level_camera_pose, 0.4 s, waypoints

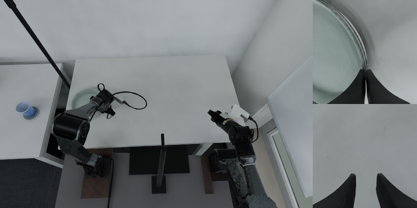R 287 799 365, -9 74 67, 82 44 -37, 23. L -290 908 447, -36 92 18, 79 40 -47, 0. Camera 952, 1 88 47, 100 -1 0
R572700341491574567582544463023 L427727362464592518579540453000

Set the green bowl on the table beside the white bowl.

R572700341491574567582544463024 L427727362464592518579540453010
